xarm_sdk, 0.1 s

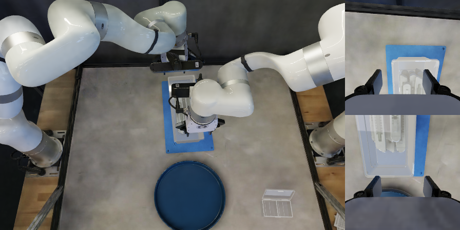R 16 -35 129, 4 0 -100, 5 -100 0, 70. L 277 41 127, -3 0 -100, 5 -100 0, 70. Camera -323 60 978, 43 -1 -90, -3 -100 -1
right.set_servo_cartesian([15.5, -35.2, 128.7, 179.8, -2.3, 3.0])
right.set_gripper_position(673)
left.set_servo_cartesian([277.4, 40.7, 127.4, -179.9, 1.8, 3.0])
left.set_gripper_position(667)

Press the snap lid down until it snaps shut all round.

right.set_servo_cartesian([15.4, -43.0, 133.8, 179.8, -2.2, 3.0])
right.set_gripper_position(674)
left.set_servo_cartesian([277.5, 48.3, 133.5, -180.0, 1.8, 3.1])
left.set_gripper_position(665)
